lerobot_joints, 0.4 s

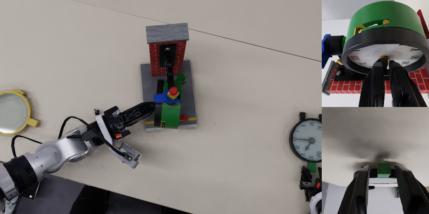R joints 18 -86 11 -4 -99 -10 -6, 233 -337 22, 64 5 -76, -8 100 0, 30. L joints -28 50 -52 -5 52 -5 23, 295 14 98, 60 -80 3, 8 2 -100, 8. Camera 142 -30 848, 20 4 -98, 18 -98 0
{"right_j1.pos": 17.6, "right_j2.pos": -86.4, "right_j3.pos": 11.4, "right_j4.pos": -4.1, "right_j5.pos": -99.0, "right_j6.pos": -9.5, "right_j7.pos": -5.5, "right_grip.pos": 37, "left_j1.pos": -27.7, "left_j2.pos": 49.8, "left_j3.pos": -51.8, "left_j4.pos": -5.3, "left_j5.pos": 52.1, "left_j6.pos": -4.6, "left_j7.pos": 23.3, "left_grip.pos": 9}

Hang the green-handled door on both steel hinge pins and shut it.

{"right_j1.pos": 17.7, "right_j2.pos": -86.6, "right_j3.pos": 11.5, "right_j4.pos": -4.4, "right_j5.pos": -98.8, "right_j6.pos": -9.5, "right_j7.pos": -5.1, "right_grip.pos": 0, "left_j1.pos": -27.7, "left_j2.pos": 49.8, "left_j3.pos": -51.8, "left_j4.pos": -5.3, "left_j5.pos": 52.1, "left_j6.pos": -4.6, "left_j7.pos": 23.3, "left_grip.pos": 0}
